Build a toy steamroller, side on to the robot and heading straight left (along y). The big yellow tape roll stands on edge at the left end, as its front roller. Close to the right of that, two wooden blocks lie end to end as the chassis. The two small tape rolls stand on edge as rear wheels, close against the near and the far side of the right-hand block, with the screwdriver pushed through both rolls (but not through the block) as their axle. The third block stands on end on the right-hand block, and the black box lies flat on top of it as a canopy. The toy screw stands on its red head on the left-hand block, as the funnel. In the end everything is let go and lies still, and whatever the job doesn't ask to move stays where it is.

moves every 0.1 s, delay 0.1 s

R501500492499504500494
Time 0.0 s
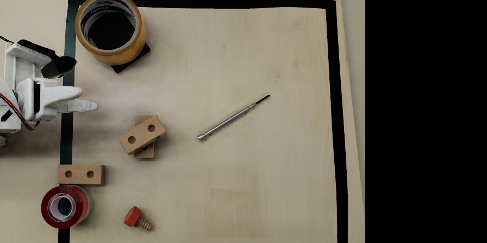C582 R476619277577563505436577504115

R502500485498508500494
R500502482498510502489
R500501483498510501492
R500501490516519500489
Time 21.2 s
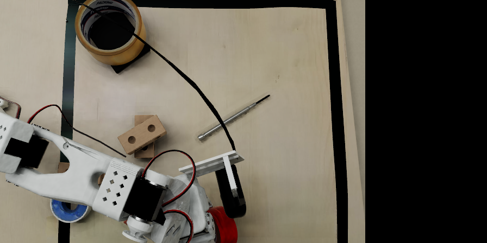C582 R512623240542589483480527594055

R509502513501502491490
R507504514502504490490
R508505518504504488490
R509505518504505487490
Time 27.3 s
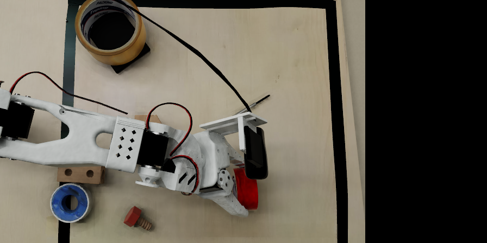C582 R523623253567573485500520598054

R491504498500501501490
R482507495
R477510495500502503490
R480510497500502504490
R484507498
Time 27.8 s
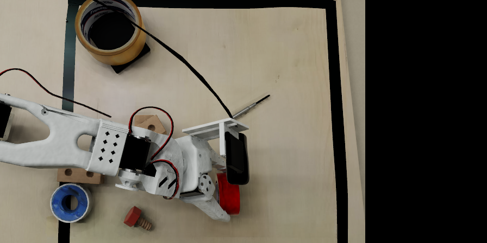C582 R517624251566573483502521598054

R487506497
R492504499
R495505499500501501490
R495507500
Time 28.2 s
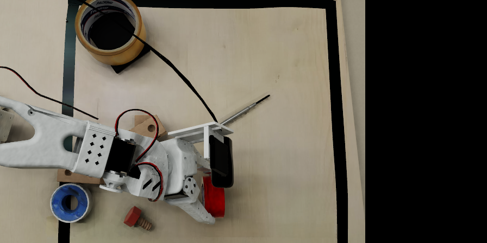C582 R513626250565574482503521598054

R493508499
R493507499
R494507499501501502490
R495506499
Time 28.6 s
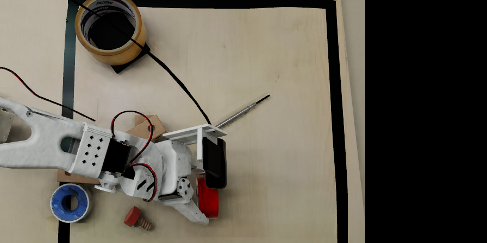C582 R511628250565574482503521598054

R496505500
R496505500
R496505500
R496505500
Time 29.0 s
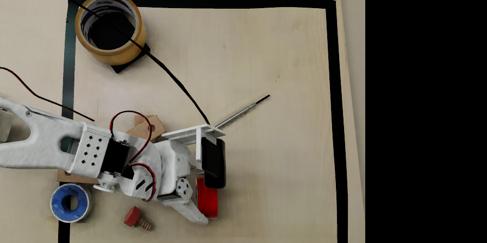C582 R511628250565574481503522598054

R497505500
R497505500
R497504500
R498502500
R498502501
hold
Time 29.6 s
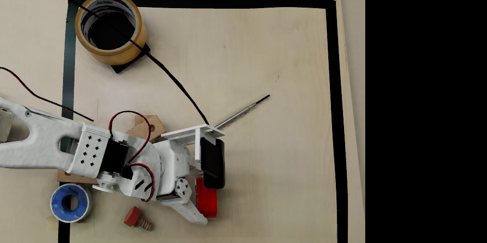C582 R511628250565574481504522598054

hold
hold
hold
R501501503500499500514
R501501506500498500514
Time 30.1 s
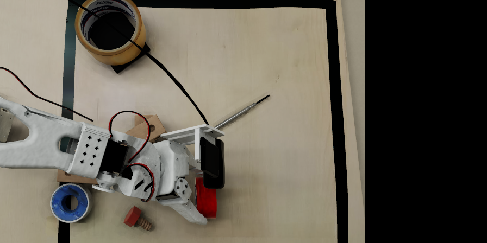C582 R510628250565574481504522598054

R501501505500498500512
R502500506
R502500507500498499500
R502499505
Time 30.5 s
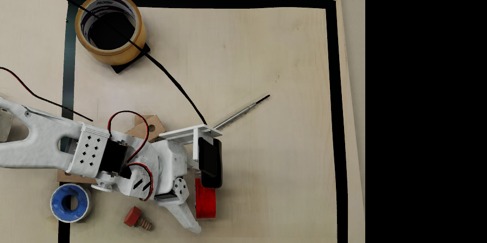C582 R509629250564575482503521598066

R503497503
R503498503
R503498503
R503497503
R503498503
R502498502
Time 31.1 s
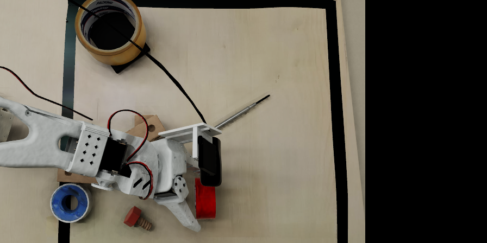C582 R509629251564575482503521598066

R501499501
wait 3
R497492503500499502500
R494486506500498504500
R481480502502501508500
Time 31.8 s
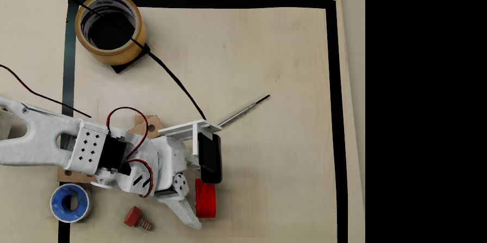C582 R509627252564575483501521598066

R469477498503504513500
R467475497503504513500
R471473498502503511500
R474476497499498511500
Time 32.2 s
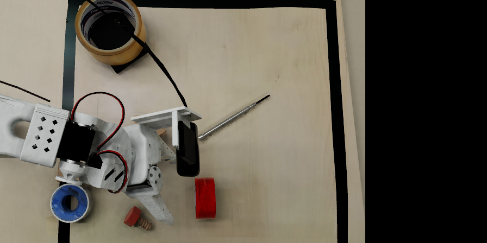C582 R498618254549586486498516599066

R478477497497492509500
R483481497495489507500
R487485497495487506500
R488487497495487506505
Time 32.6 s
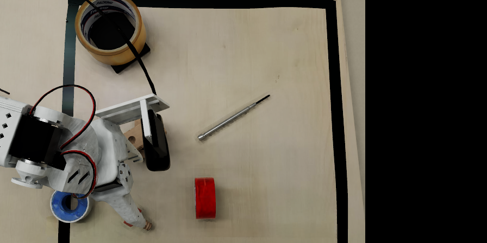C582 R489610255537592488482520596066

R488487497495486506505
R488488497495486506500
R488489497496486506500
R487490497496486506500
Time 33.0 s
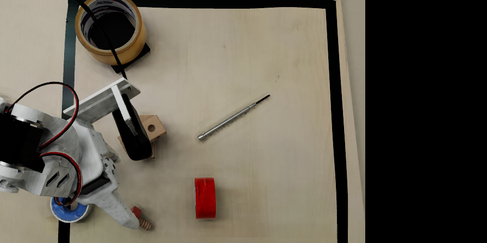C582 R484606255530595490458523588071

R487491497496486505500
R486493498496486504500
R485496499496485504500
R485499499496485504500
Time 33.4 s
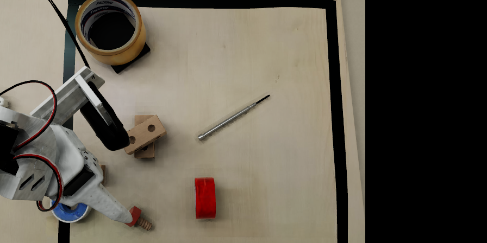C582 R479603255526596490437525574071

R485501498496485503500
R484504498496485504505
R483507499497485506505
R484510499498486508500
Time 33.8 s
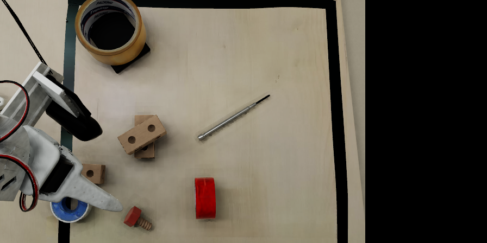C582 R474603255525596489420527554074

R484512500500486509500
R485514500502487511500
R486516500503488512500
R486521499504488512500
